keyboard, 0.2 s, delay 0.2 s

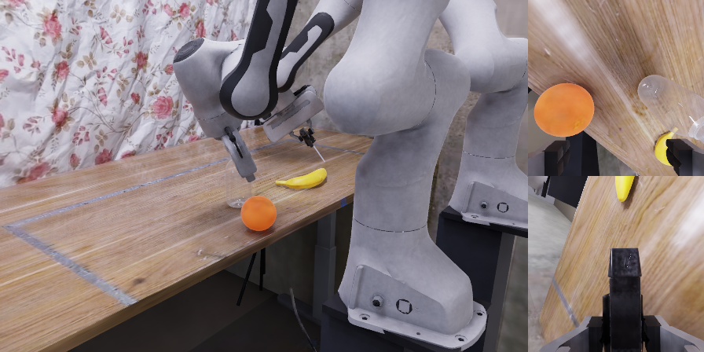R 130 350 1505, 59 80 -4, -80 59 3, 29. L -44 304 1018, 33 88 35, -32 -24 92, 77. Camera 436, 0 31 95, 100 0 0

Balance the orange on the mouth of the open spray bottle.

R> f7 w1 x10 L> d11 f11 s13 k5 e10 j8
